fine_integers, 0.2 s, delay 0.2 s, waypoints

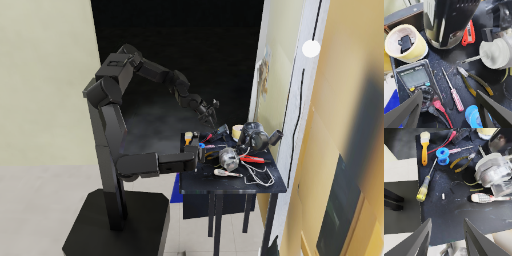R 424 -223 177, 5 71 -71, 100 -7 0, 43. L 490 107 151, 65 -13 -75, -14 -99 5, 70. Camera 551 -1548 1251, -9 82 -56, 99 11 0
42412,-22334,17694,-18254,-17081,-7585,4264,48974,10690,15142,28404,-1794,10765,7011

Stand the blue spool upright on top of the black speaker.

42424,-22415,17660,-18267,-17051,-7568,4448,43679,6158,12689,27779,-2686,12125,7238
